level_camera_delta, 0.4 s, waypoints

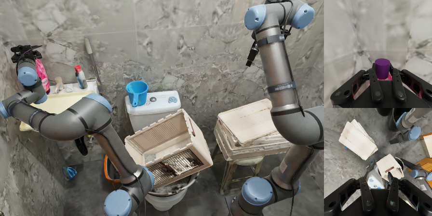R 405 542 910, -9 100 5, -49 0 -87, 60. L -734 602 1111, -43 6 90, 90 4 43, 44. Camera 1761, 0 67 74, 100 0 0

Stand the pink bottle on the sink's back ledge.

R500500500500500500501 L500501500500500500540
